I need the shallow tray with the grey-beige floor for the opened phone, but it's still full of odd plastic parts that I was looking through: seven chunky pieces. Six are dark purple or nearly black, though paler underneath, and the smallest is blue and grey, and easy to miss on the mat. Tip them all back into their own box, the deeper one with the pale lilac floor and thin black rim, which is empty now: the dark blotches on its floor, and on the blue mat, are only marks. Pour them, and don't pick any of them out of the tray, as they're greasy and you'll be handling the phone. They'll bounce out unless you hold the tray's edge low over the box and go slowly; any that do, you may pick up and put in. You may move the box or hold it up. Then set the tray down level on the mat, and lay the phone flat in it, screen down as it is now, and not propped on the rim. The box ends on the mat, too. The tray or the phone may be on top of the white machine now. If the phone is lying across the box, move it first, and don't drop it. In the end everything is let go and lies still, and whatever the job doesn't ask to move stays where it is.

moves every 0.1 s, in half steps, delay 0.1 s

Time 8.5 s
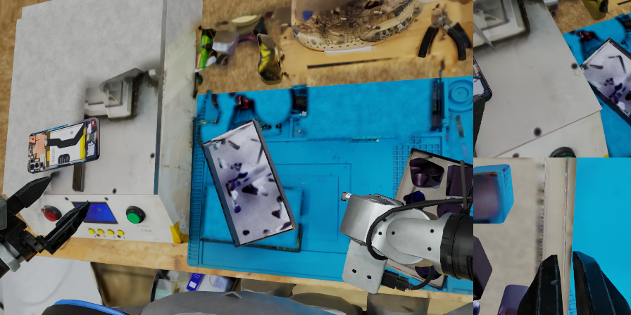C565 R481678249500600498406501535003e523615238 L383619261540559571589494455082e370612195

R497502497
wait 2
R497494499
R497486499
R491472503501498504498
R486460509504496505498
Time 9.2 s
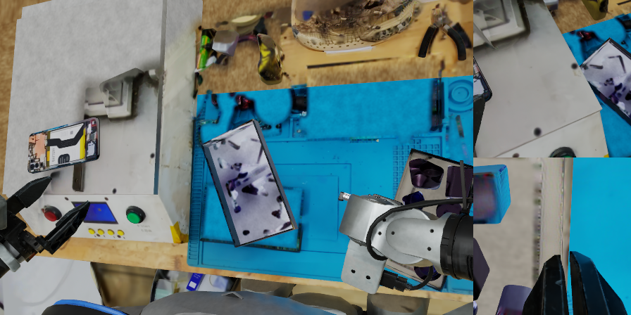C565 R481677249499600497406500535003e523615239 L383619261540559571589494455082e370612195

R466466519503488508498
R449478525501480510498
R433488528502474514498
R430488529504472513498
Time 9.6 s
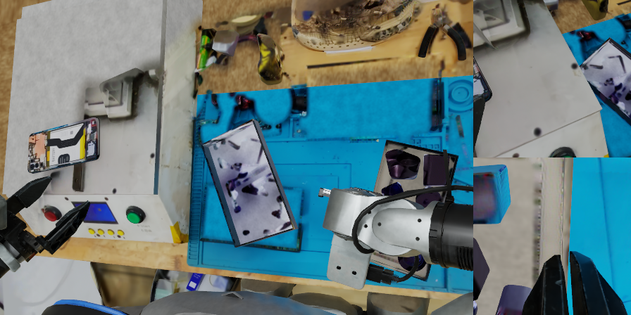C565 R474673252493600498404494526003e521614242 L383619261540559571589494455082e370612195

R448490521503480509498
R447482518503482509498
R440476516502480512498
R446474514503480509498
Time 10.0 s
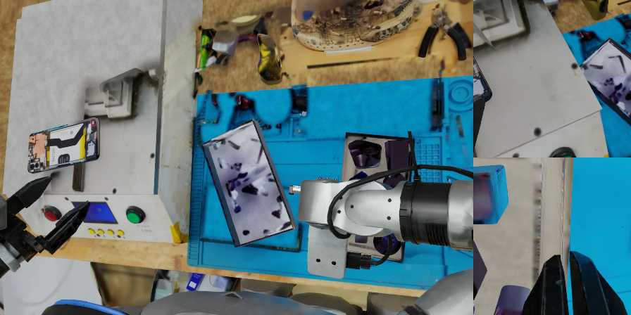C565 R461671255485599498402485509003e514616249 L383619261540559571589494455082e370612195

R445474512503482508498
R436470511501480510498
R442472511501484510498
R444474508501486508498
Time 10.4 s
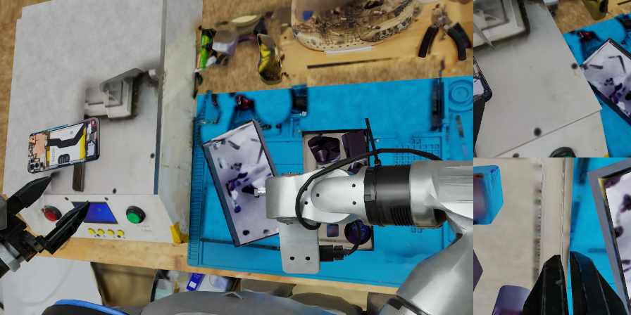C565 R451667256480598496402480497003e506617255 L383619261540559571589494455082e370612195

R432472505501484510498
R439474505503486508498
R439476507501488508498e451482523
R430476506501486508498e442480521
